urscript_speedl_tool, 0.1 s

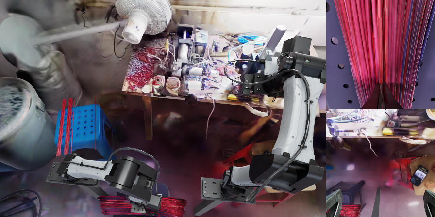R 346 530 436, 3 89 46, 100 1 -9, 98. L -81 1081 153, -1 100 0, -5 0 -100, 2. Camera 838, 2 83 56, 100 -3 0

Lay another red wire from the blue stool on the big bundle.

speedl(in_tool([0.000, 0.000, 0.000, 0.00, 0.00, 0.00]), a=5) # right
rq_move(0) # right
speedl(in_tool([0.000, 0.000, 0.000, 0.00, 0.00, 0.00]), a=5) # left
rq_move(255) # left
